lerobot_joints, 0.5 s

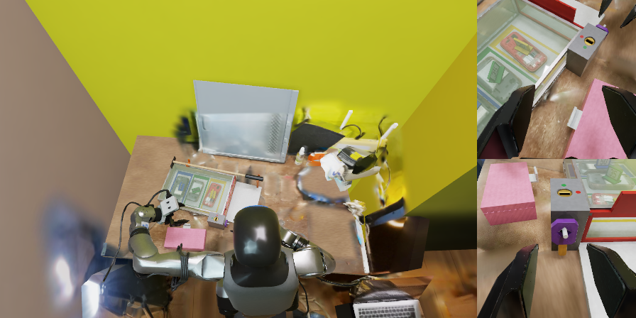R joints -19 -26 47 -21 17 22 18, 189 74 66, 27 89 -37, 95 -30 -1, 41. L joints -25 104 -51 18 -69 -28 -68, 221 258 137, 25 -73 -64, -95 -32 0, 60. Camera -143 41 1156, 50 1 -87, -3 -100 -2
{"right_j1.pos": -19.1, "right_j2.pos": -26.2, "right_j3.pos": 47.5, "right_j4.pos": -20.7, "right_j5.pos": 16.7, "right_j6.pos": 21.6, "right_j7.pos": 17.6, "right_grip.pos": 50, "left_j1.pos": -24.7, "left_j2.pos": 103.8, "left_j3.pos": -50.9, "left_j4.pos": 17.7, "left_j5.pos": -69.4, "left_j6.pos": -27.6, "left_j7.pos": -68.3, "left_grip.pos": 73}

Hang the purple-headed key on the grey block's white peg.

{"right_j1.pos": -17.2, "right_j2.pos": -29.7, "right_j3.pos": 45.7, "right_j4.pos": -24.5, "right_j5.pos": 18.2, "right_j6.pos": 22.1, "right_j7.pos": 18.3, "right_grip.pos": 51, "left_j1.pos": -24.7, "left_j2.pos": 103.8, "left_j3.pos": -50.9, "left_j4.pos": 17.7, "left_j5.pos": -69.4, "left_j6.pos": -27.6, "left_j7.pos": -68.3, "left_grip.pos": 73}
